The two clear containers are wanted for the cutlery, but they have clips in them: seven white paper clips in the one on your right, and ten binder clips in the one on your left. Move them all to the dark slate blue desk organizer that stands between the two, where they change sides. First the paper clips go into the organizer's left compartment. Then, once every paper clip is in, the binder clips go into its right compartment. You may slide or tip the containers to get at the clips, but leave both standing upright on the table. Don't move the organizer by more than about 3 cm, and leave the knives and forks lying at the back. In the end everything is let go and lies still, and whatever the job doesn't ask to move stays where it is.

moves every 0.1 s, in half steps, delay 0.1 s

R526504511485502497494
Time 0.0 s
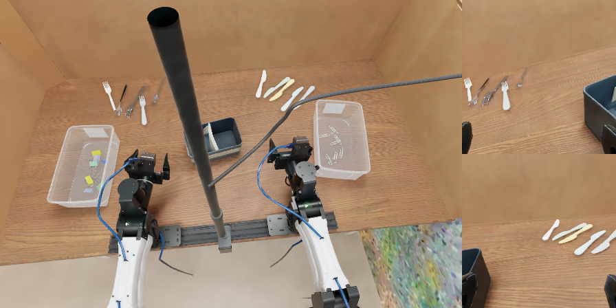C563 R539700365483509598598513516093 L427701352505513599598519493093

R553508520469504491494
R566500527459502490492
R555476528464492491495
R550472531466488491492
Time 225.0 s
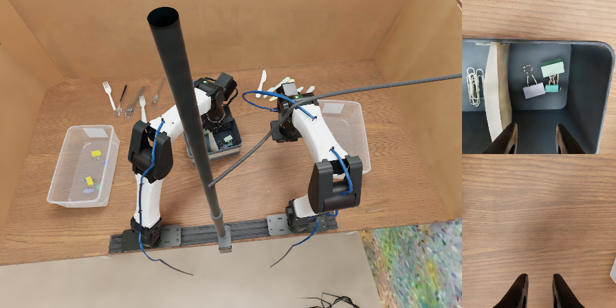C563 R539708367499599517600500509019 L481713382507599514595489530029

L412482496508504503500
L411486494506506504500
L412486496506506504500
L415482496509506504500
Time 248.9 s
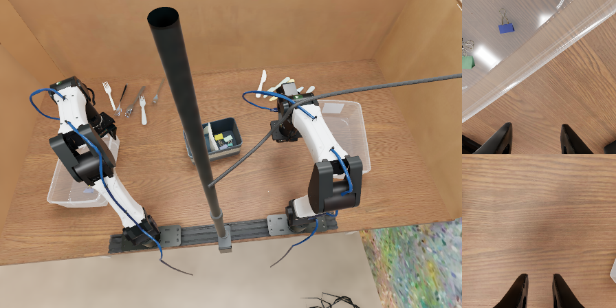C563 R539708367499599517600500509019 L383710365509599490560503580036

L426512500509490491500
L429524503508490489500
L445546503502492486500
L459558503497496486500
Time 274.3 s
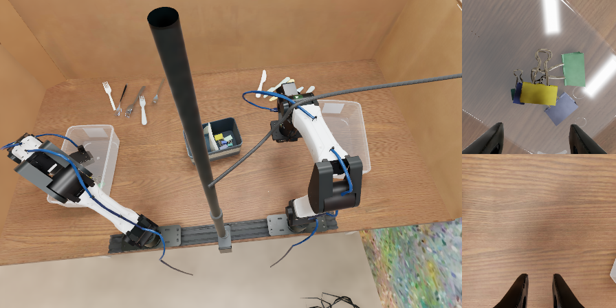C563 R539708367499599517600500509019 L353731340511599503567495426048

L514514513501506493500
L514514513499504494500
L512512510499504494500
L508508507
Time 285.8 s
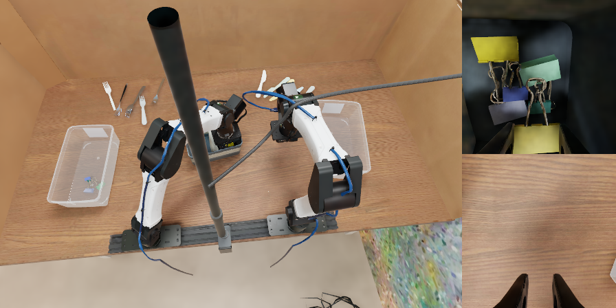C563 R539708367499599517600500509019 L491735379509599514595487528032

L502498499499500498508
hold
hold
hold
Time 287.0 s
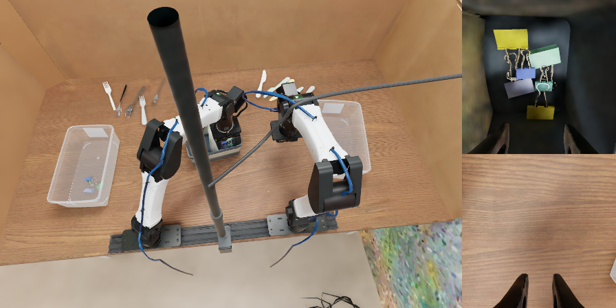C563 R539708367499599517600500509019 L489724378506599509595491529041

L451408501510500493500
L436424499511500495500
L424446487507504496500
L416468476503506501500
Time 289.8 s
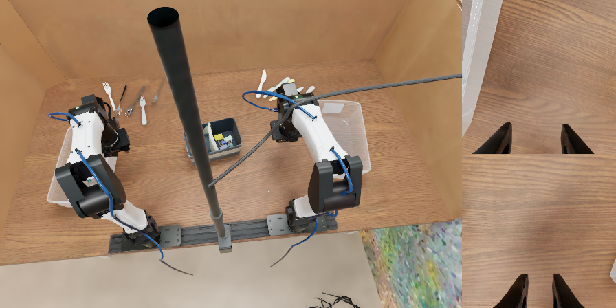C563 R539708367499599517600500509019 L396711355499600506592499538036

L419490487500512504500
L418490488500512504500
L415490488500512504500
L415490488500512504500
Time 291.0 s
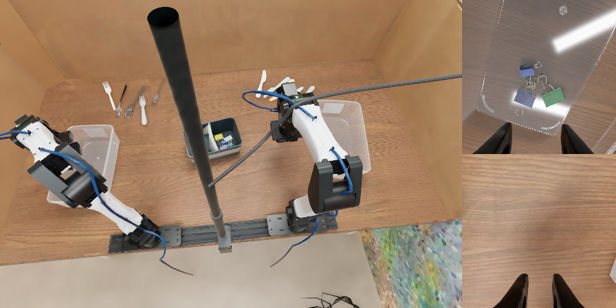C563 R539708367499599517600500509019 L357716344496600504592502538036

L479558498498508501500
L496556493497506499500
L501550493496506497500
L501542493495504498500
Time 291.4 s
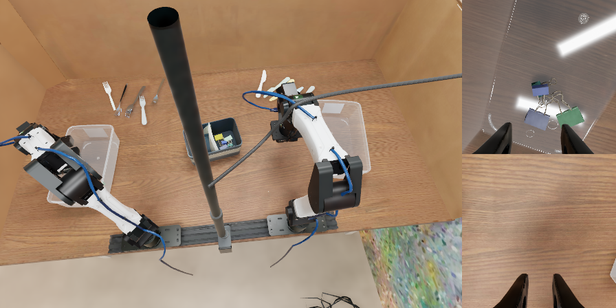C563 R539708367499599517600500509019 L353724345494600505593504537036

L499536494495504498500
L499528494496504497500
L499526494
L499526494
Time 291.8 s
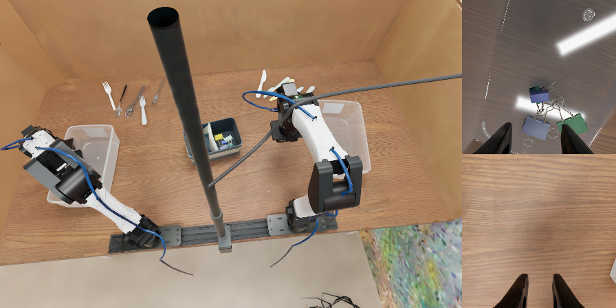C563 R539708367499599517600500509019 L353728345494600504593504536036

L501528493
L502528495495504498500
L502526495495504498500
L500520496
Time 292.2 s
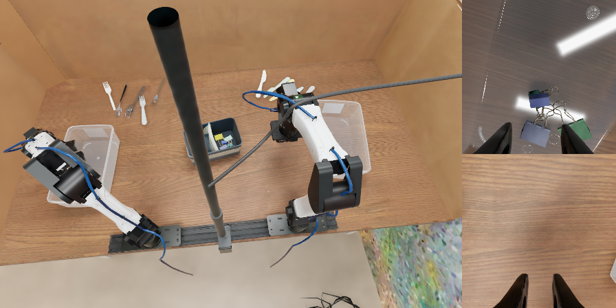C563 R539708367499599517600500509019 L353731344495600504593504536036

L502514495
L500510496
L500510496
L500510496
L500510496
L501508497
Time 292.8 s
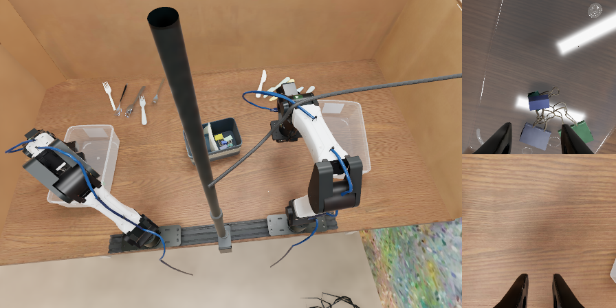C563 R539708367499599517600500509019 L353732344495600504593503536036

L501506497
hold
hold
hold
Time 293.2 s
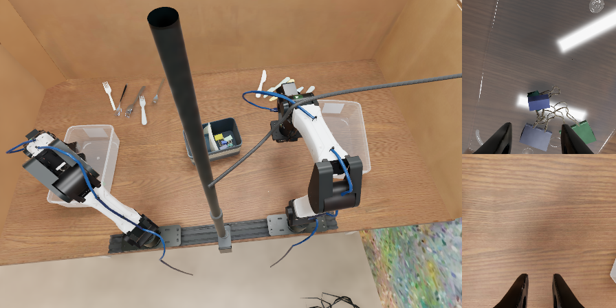C563 R539708367499599517600500509019 L353733344495600502594504535036

hold
L505500484498516496500
L510500470497528495500
L509500469497528495500
L510494470497530495507
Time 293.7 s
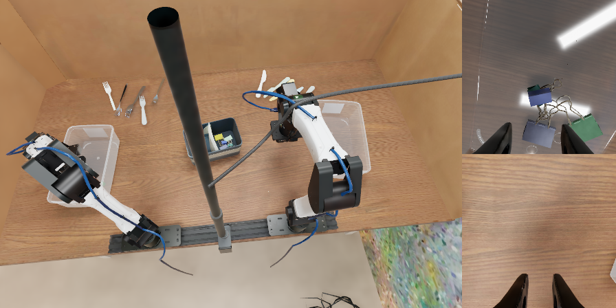C563 R539708367499599517600500509019 L353734341497600501596503528036

L509488478498530496507
L510486479498528496500
L509484482501526497500
L507482483502522499500
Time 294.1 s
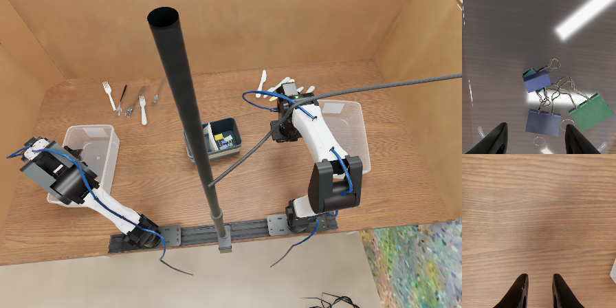C563 R539708367499599517600500509019 L354736337500600498599500515042

L507480483502520499500
L508478485502518499500
L505476488503518501500
L503474492504512503500
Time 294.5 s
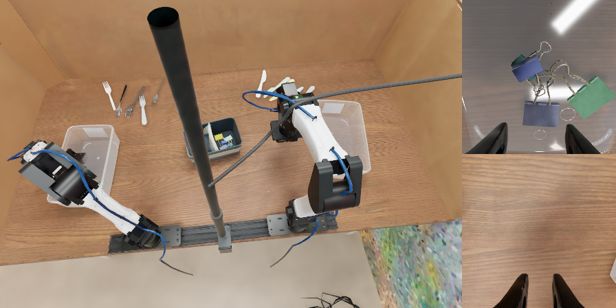C563 R539708367499599517600500509019 L355737334503600496600498505042

L501472497504508503500
L500470500505504504500
L498472501505502504500
L498472501505500506500
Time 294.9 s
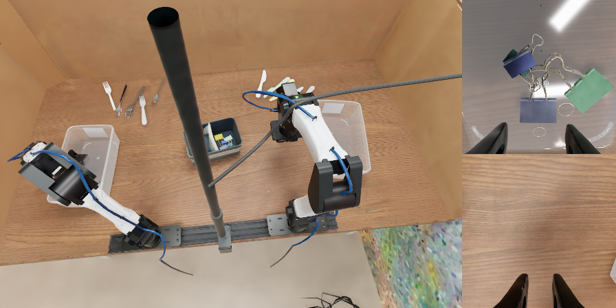C563 R539708367499599517600500509019 L355737333504600496600496500042

L497472504505498506500
L499476503505498504500
L500488500
L501496502
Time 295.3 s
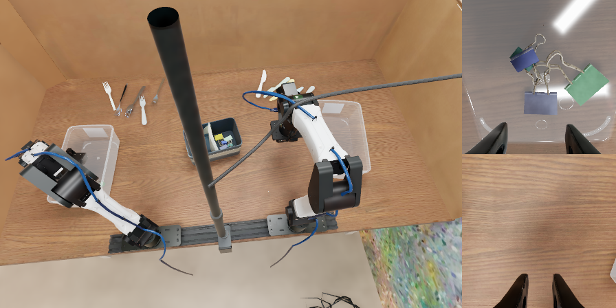C563 R539708367499599517600500509019 L355734333501600497600499500042

hold
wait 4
L502528499
L504558495500496500500
L509576491
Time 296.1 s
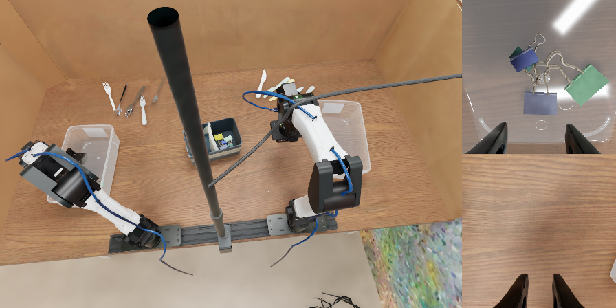C563 R539708367499599517600500509019 L355735333500600498600500500042

L510568488497496495500
L510560488496496493500
L509546491495496491500
L508536494495498491500
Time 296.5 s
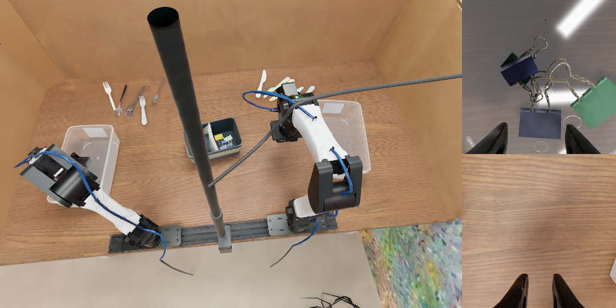C563 R539708367499599517600500509019 L355741333499600500600501502042

L506530495496498493500
L506528495496498493500
L506528495495498496495
L506528495495498496495
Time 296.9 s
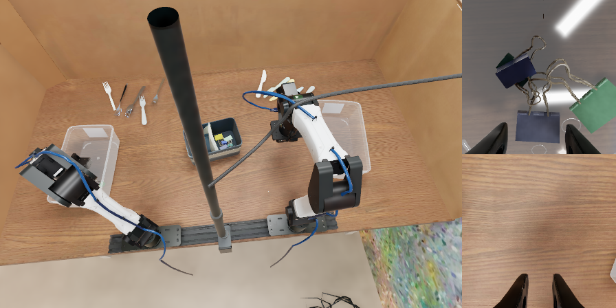C563 R539708367499599517600500509019 L355742332500600499600500502042

L506522495495498496492
L504514495498500496492
L501508497499500498492
L499508498497500499492
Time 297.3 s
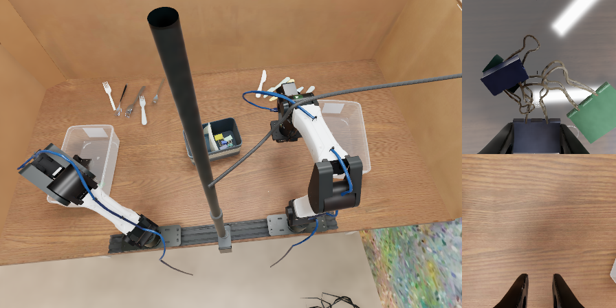C563 R539708367499599517600500509019 L356745332502600499600498503032

L498508496497500499492
L498508496497500499495
L498508496498500501495
L498494496498500501506
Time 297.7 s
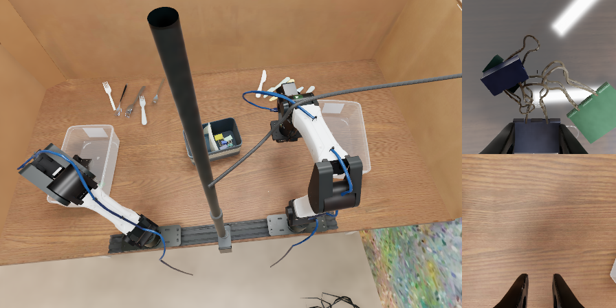C563 R539708367499599517600500509019 L356745332502600499600498503031

L498484496
L498440496
L496396500
L479356511512500510500
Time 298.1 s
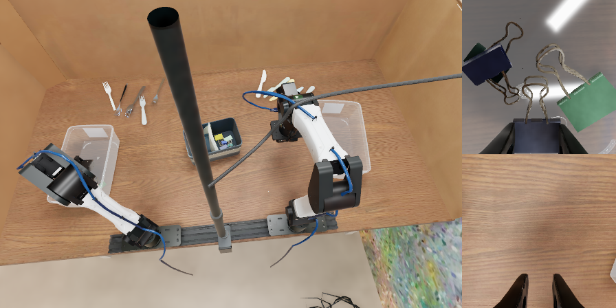C563 R539708367499599517600500509019 L360743330508600495600493503031

L464332521523500519500
L468356521523500519500
L479390520519504515500
L488432515514506509500
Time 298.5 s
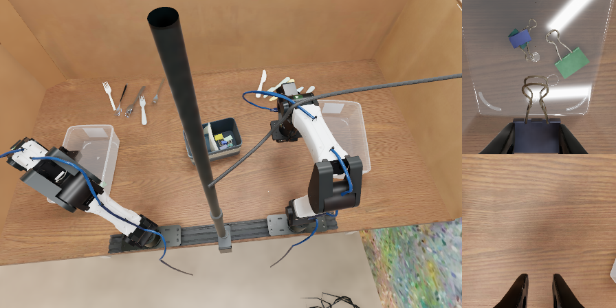C563 R539708367499599517600500509019 L357724331505600500600495505031

L490454512511506508500
L491460509509506509500
L492462511509506509500
L491462509507506510500
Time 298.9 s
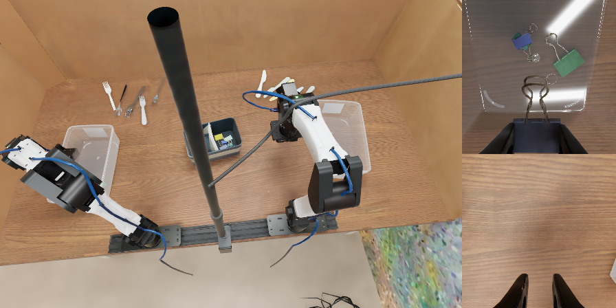C563 R539708367499599517600500509019 L357721331505600501600494505031

L489462510507504510500
L491466509507504510500
L494478505505502506500
L499490503
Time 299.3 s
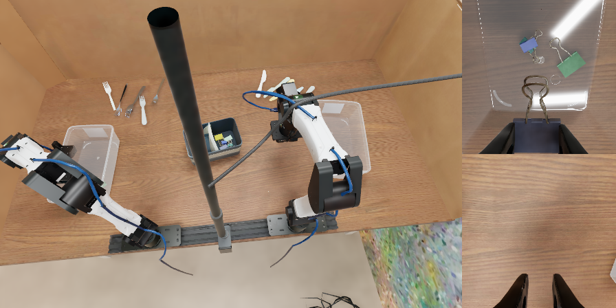C563 R539708367499599517600500509019 L356717332502600504600498503031

hold
hold
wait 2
L510474502
L520448503
